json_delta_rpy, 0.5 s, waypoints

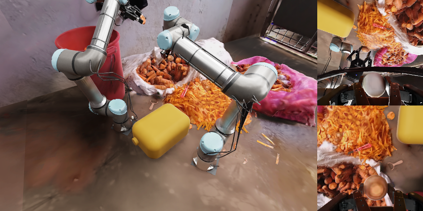R 328 95 469, 33 14 -94, -90 36 -26, 53. L 334 281 668, 15 -84 -53, 98 17 0, 48. Camera -554 -269 980, 63 32 -71, 45 -89 0

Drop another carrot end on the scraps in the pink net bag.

{"right": {"position": {"x": 191.3, "y": -20.5, "z": -21.7}, "rotation": {"roll": -0.1, "pitch": 1.9, "yaw": -5.0}, "grip": 0.15}, "left": {"position": {"x": 0.1, "y": 0.1, "z": -0.1}, "rotation": {"roll": -0.1, "pitch": 0.0, "yaw": 0.0}, "grip": 0.09}}
